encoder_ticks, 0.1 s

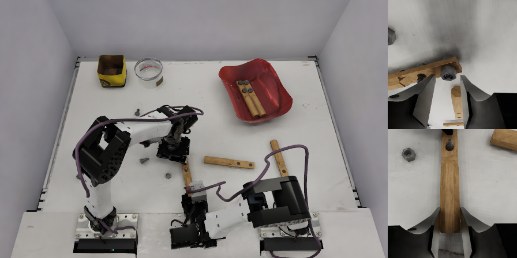R joints 97 112 50 -19 65 85, 90 21 21, 88 19 -43, 20 -98 -1, 27. L joints -42 109 70 -51 0 -116, 239 51 39, 0 1 -100, 98 -21 -1, 38. Camera -164 18 978, 49 0 -87, -1 -100 0
3153,3325,2613,1828,2788,3020,27,1575,3284,2845,1470,2052,729,38

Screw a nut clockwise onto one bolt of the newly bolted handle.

3153,3325,2613,1828,2788,3020,0,1580,3281,2842,1467,2052,732,39
